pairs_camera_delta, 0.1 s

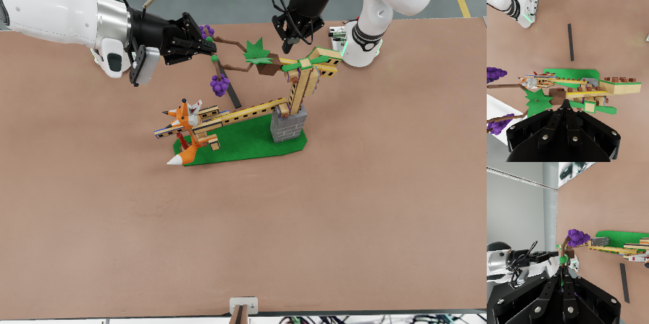R -74 -248 632, 82 -1 57, -52 39 76, 7. L 106 -282 709, -22 40 89, 94 -17 31, 1. Camera 1046, -2 -34 -94

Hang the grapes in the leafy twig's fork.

R: position x=+15 y=-13 z=-11 rotation rx=-0.6 ry=+2.6 rz=-3.2 grip=-7 | L: position x=+0 y=+0 z=+0 rotation rx=-0.1 ry=+0.0 rz=+0.0 grip=-1
